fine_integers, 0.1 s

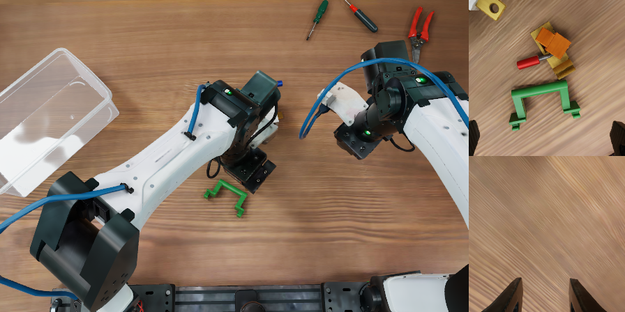R 306 -201 132, 13 8 -99, 70 -71 3, 32. L 253 17 104, -9 -8 -99, -64 -76 12, 91. Camera 62 27 786, 31 0 -95, -2 -100 0
30553,-20129,13206,-28722,-11851,-2356,3182,25318,1733,10423,28491,-10428,-816,9057

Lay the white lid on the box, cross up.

28923,-22322,14209,-29722,-9597,-2565,3224,24199,3158,7176,30323,-8763,-2212,9089
